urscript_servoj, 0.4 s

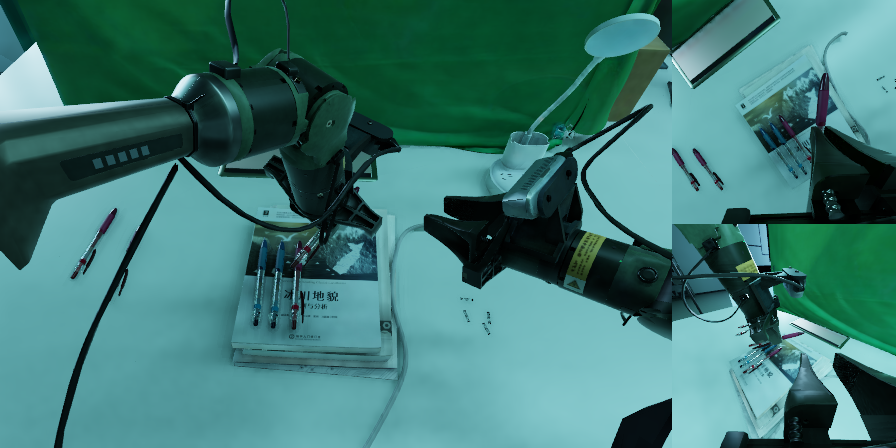R joints 17 86 -32 -50 -44 32, 334 -79 187, 63 73 -27, 75 -66 -2, 36. L joints -41 106 -87 10 57 -8, 362 53 138, 31 -10 -94, -55 -83 -9, 8. Camera 5 53 518, 68 -2 -73, 2 -100 4
servoj([0.2903, 1.4935, -0.5598, -0.8754, -0.7676, 0.5653]) # right
rq_move(164) # right
servoj([-0.7238, 1.8476, -1.5165, 0.1791, 0.9997, -0.1327]) # left
rq_move(234) # left

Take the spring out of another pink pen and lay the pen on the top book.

servoj([0.2614, 1.4855, -0.5934, -1.0251, -0.7138, 0.6796]) # right
rq_move(162) # right
servoj([-0.7209, 1.8856, -1.5282, 0.1515, 1.0742, -0.4499]) # left
rq_move(255) # left
